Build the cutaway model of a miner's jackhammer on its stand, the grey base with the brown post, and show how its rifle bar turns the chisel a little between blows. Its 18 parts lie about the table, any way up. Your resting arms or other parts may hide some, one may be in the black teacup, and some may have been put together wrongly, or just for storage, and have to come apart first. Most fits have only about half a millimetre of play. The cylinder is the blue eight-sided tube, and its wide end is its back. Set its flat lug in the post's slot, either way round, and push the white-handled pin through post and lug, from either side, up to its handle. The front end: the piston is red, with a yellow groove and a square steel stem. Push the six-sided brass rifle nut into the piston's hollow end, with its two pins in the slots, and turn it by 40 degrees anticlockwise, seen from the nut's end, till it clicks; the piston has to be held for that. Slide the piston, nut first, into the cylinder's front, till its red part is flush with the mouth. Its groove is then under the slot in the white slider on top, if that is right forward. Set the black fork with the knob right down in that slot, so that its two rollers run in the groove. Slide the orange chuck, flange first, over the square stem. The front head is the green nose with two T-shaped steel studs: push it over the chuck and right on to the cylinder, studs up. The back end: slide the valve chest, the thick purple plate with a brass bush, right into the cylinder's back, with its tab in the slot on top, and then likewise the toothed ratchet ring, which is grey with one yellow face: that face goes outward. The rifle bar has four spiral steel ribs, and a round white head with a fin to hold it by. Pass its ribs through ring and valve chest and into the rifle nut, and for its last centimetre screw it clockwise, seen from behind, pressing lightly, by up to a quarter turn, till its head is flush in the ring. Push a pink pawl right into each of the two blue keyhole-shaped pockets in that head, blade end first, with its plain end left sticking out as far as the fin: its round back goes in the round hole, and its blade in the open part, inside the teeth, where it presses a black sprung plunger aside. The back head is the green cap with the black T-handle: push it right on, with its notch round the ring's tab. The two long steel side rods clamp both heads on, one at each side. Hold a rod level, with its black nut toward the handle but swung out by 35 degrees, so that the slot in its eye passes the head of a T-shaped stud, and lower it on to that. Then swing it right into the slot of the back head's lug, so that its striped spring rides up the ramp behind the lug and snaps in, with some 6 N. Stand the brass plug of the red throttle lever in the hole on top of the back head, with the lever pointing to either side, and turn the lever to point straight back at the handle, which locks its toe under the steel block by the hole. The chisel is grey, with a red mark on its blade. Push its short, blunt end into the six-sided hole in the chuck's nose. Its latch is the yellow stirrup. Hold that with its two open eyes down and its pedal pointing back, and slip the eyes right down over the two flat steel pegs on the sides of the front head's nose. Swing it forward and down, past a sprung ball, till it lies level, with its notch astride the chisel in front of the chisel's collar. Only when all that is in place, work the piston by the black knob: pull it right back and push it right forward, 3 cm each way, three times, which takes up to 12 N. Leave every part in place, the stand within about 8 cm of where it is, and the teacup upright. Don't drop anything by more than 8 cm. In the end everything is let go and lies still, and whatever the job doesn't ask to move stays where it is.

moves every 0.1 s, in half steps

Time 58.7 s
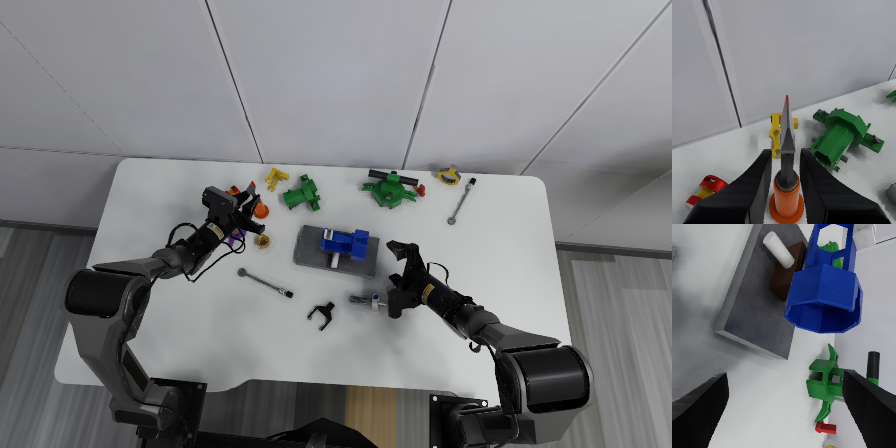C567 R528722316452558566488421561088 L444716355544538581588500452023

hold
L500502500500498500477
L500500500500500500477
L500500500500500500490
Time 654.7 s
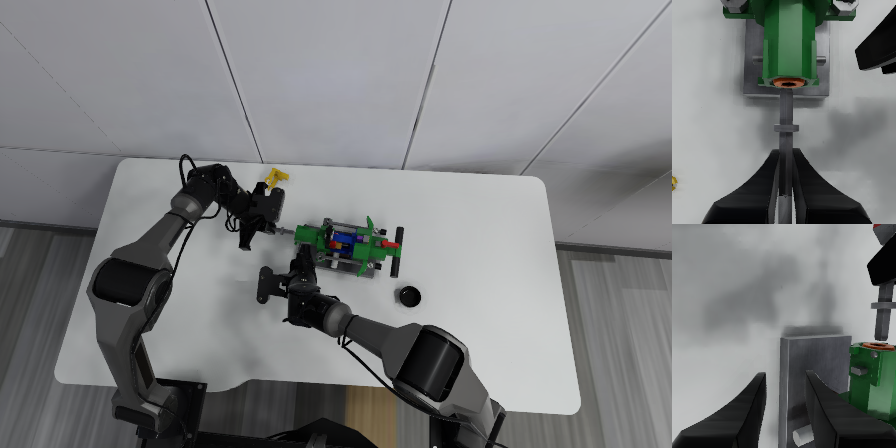C567 R475726310488585551512451586029 L457721334537593493484499401010

hold
L499504496
L497506495
L497504495
L497504495
L497506495
L497504497
L495504497
L495506497
L495506495
L495506495
L495506495
L495506495
L495506495
L497506495
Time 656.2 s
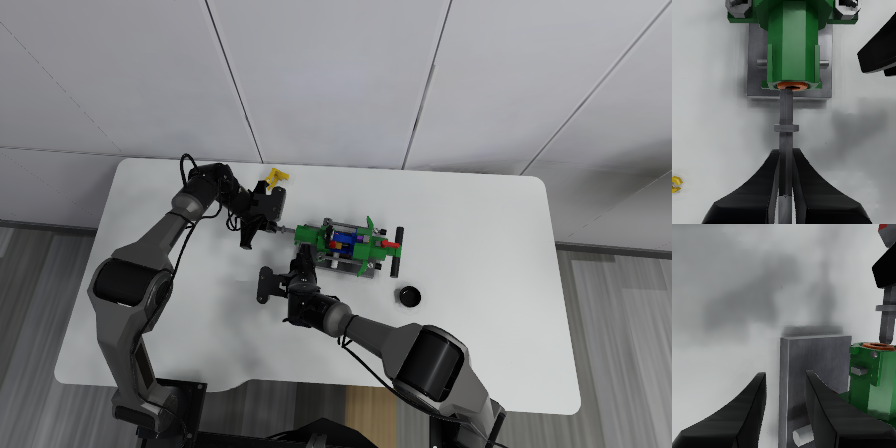C567 R475726310488585551512451586029 L458720334537593493483499401010

L497504495
L499504496
L499504496
L499502496
L499502496
L499502496
L499502496
L499502496
L499502496
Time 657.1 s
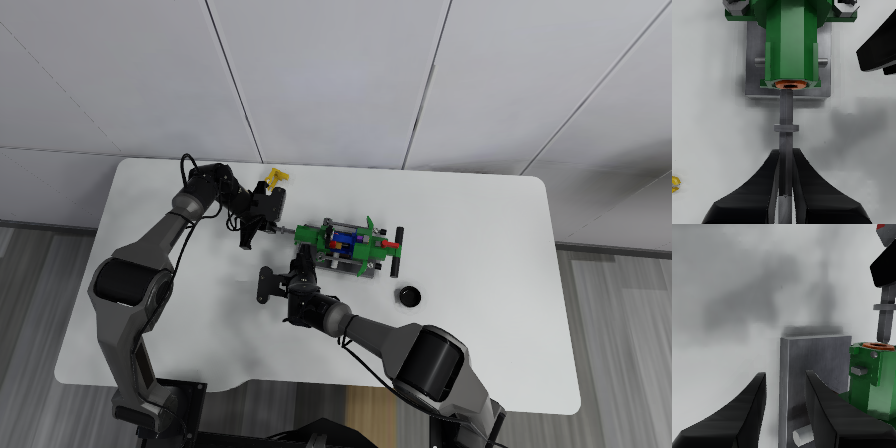C567 R475726310488585551512451586029 L457721334536593493483499401010

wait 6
L498502498
L499502496
L499502496
hold
hold
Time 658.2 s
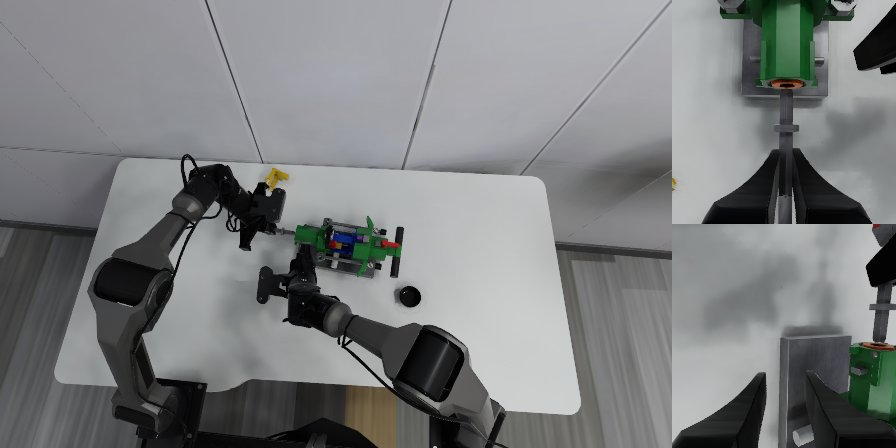C567 R475726310488585551512451586029 L457721333536593492483498401010

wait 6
L503498503
L504496501
L506496501
L506498501
L506498501
L508496502
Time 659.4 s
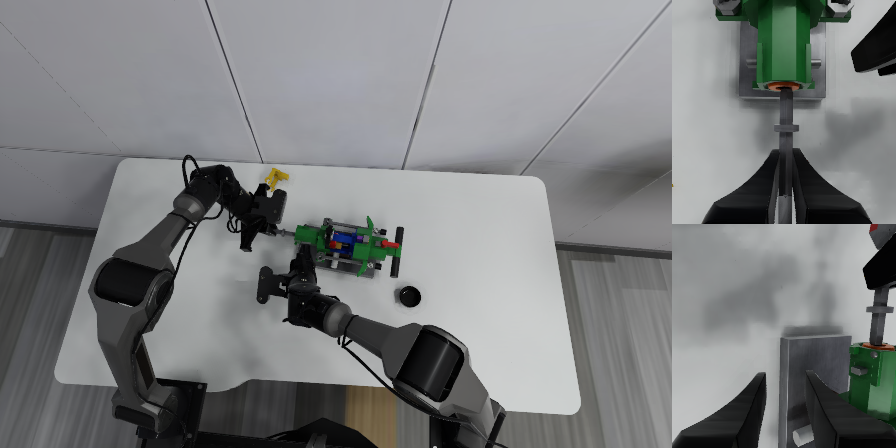C567 R475726310488585551512451586029 L458721333536593491482497402010

L508496502
L510496502
L512496503
L516496502
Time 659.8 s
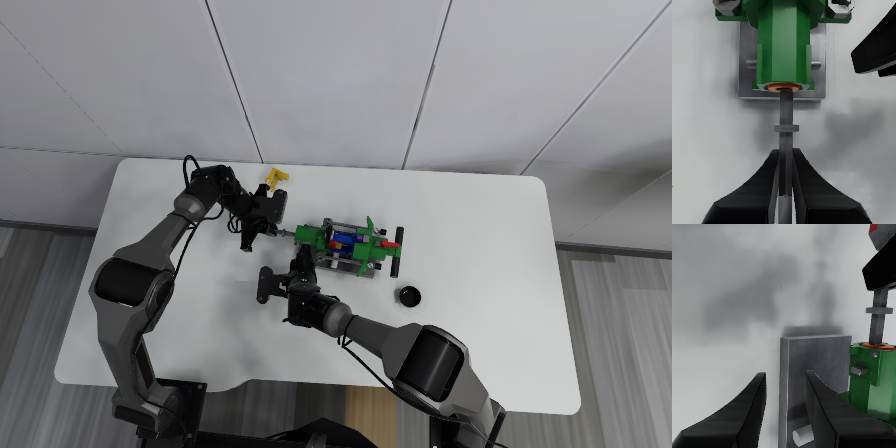C567 R475726310488585551512451586029 L458721333536593491483497402010

L520496502
L524496501
L529496500
L529496498
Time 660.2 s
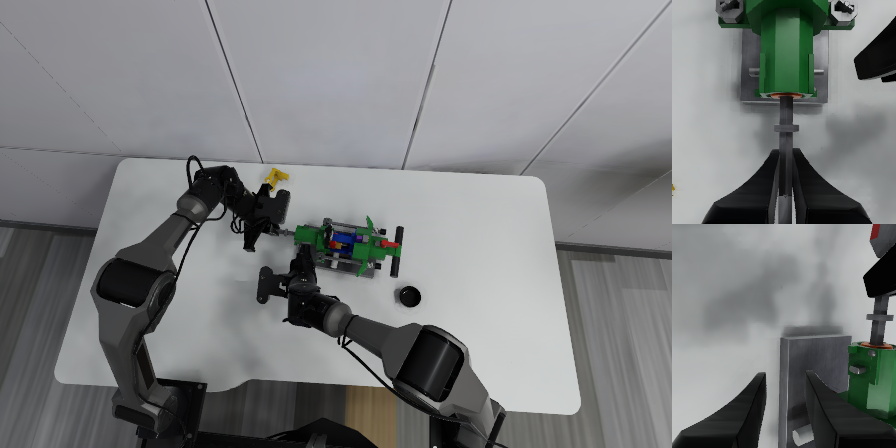C567 R475726310488585551512451586029 L459721333535593492483498401010

L525496497
L521496499
L519498498
L517498498
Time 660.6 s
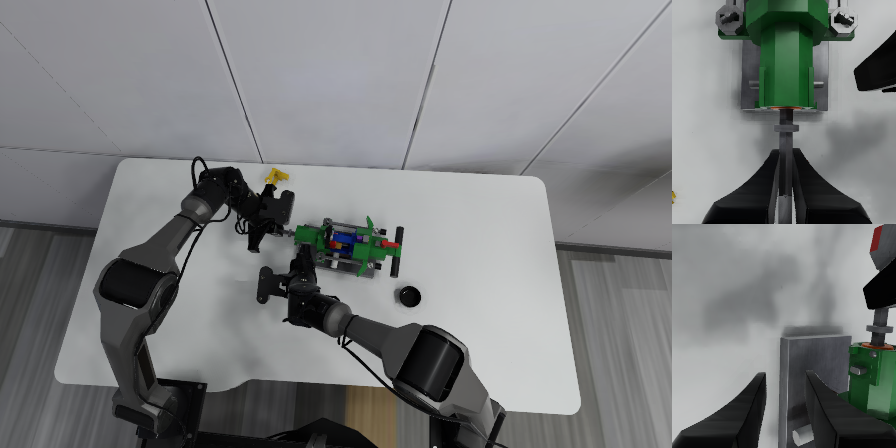C567 R475726310488585551512451586029 L462721332535593492483498401010

L517498498
L515498499
L513498499
L510498500
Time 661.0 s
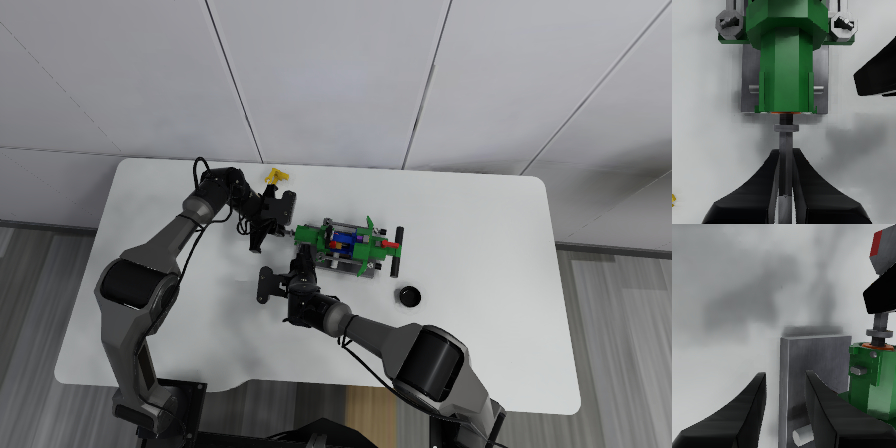C567 R475726310488585551512451586029 L463721332535593493483499401010

L508498500
L508498500
L508498500
L508498500
L508498500
L508498500
L506500499
hold
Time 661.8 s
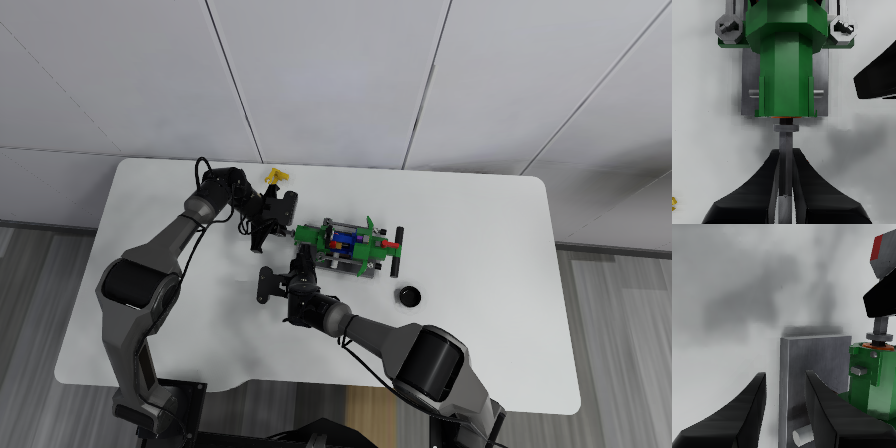C567 R475726310488585551512451586029 L463721332535593493482499402010

hold
hold
L502500500500500500523
L500500500500500502523
L500500500500500502517
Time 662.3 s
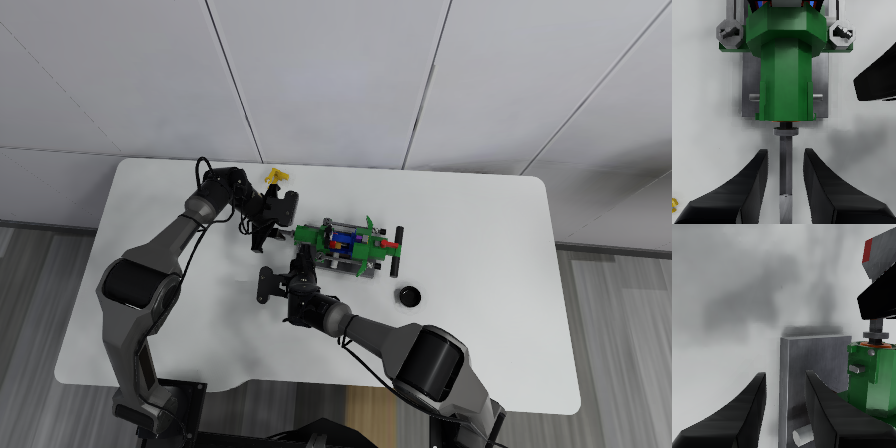C567 R475726310488585551512451586029 L464721332536593493482499402030

hold
L496502499
L496504501
L494504501
L494504501
L494504501
L494504501
L496504499
L494504501
L496504501
L496504501
L496504501
L496502501
L496502501
L496502501
L496502501
L496502501
L496502501
L496502501
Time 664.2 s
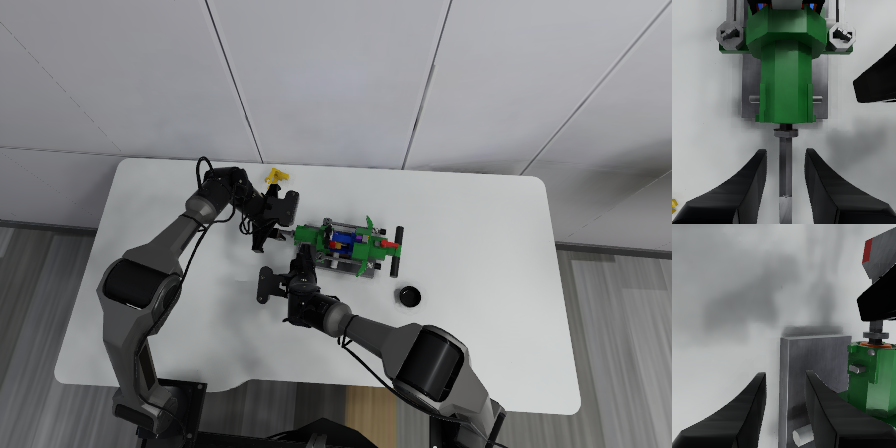C567 R475726310488585551512451586029 L464721332535593492482499402031

hold
hold
hold
L449498507500496500500
L398498516502492502500
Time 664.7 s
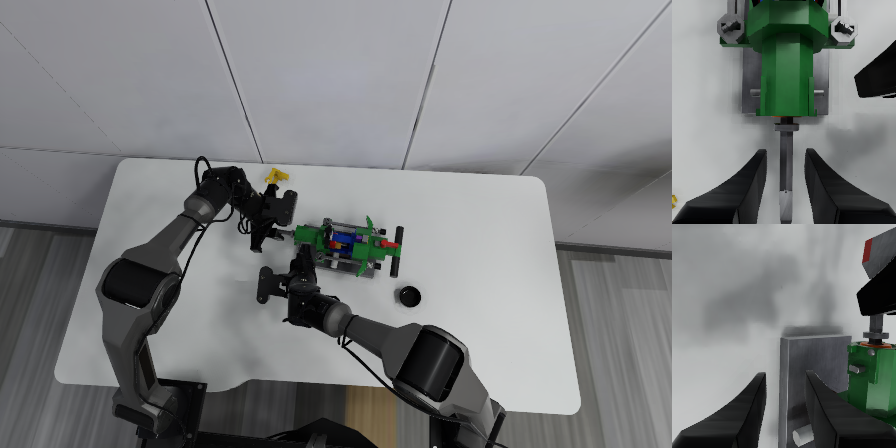C567 R475726310488585551512451586029 L461721333535593492484498401031

L373490519503472505500
L373480517505454507500
L412474519506440508506
L443472526508432508506
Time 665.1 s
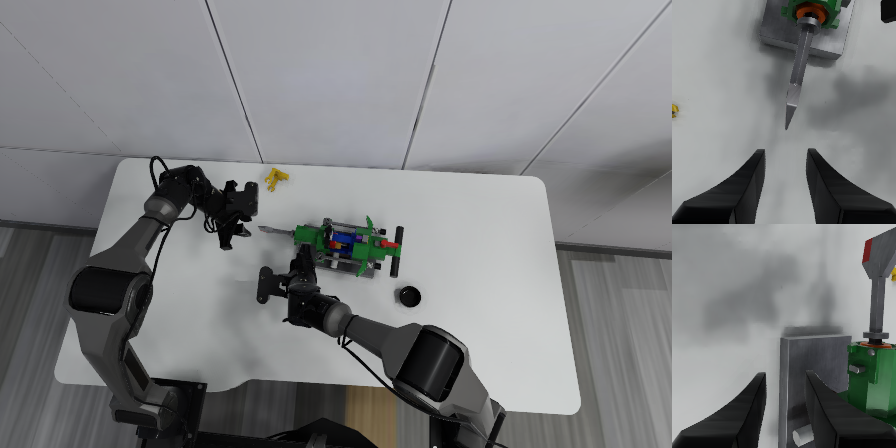C567 R475726310488585551512451586029 L442719335532595500509497400035

L470472534511430505507
L481472537512428503500
L495472548513428499505
L504472554513430495500
